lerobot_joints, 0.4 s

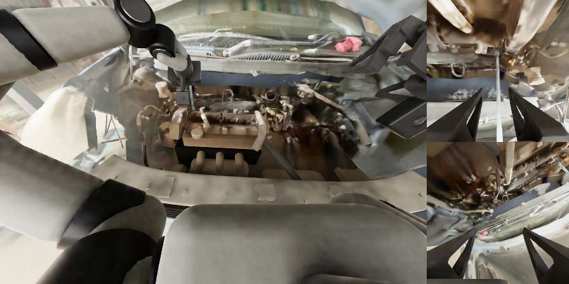R joints 40 78 126 -135 31 -38 -92, 326 -246 60, 79 3 -61, 27 88 39, 89. L joints 37 135 88 -112 -8 -40 -57, 556 150 -48, 64 0 -77, 0 100 0, 48. Torso joints 560. Base. Camera 65 62 158, 68 -1 -73, 0 -100 1
{"right_j1.pos": 40.4, "right_j2.pos": 78.2, "right_j3.pos": 126.1, "right_j4.pos": -134.7, "right_j5.pos": 31.3, "right_j6.pos": -37.6, "right_j7.pos": -91.8, "right_grip.pos": 99, "left_j1.pos": 36.7, "left_j2.pos": 134.9, "left_j3.pos": 87.9, "left_j4.pos": -111.8, "left_j5.pos": -7.6, "left_j6.pos": -39.5, "left_j7.pos": -57.5, "left_grip.pos": 53, "t1.pos": 560.0, "forward.pos": 0.0, "left.pos": 0.0, "turn_left.pos": 0.0}

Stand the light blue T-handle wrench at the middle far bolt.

{"right_j1.pos": 40.4, "right_j2.pos": 78.2, "right_j3.pos": 126.1, "right_j4.pos": -134.7, "right_j5.pos": 31.3, "right_j6.pos": -37.6, "right_j7.pos": -91.8, "right_grip.pos": 99, "left_j1.pos": 37.3, "left_j2.pos": 138.7, "left_j3.pos": 85.8, "left_j4.pos": -106.9, "left_j5.pos": -9.7, "left_j6.pos": -40.5, "left_j7.pos": -53.6, "left_grip.pos": 40, "t1.pos": 560.0, "forward.pos": -0.3, "left.pos": 0.1, "turn_left.pos": 0.0}
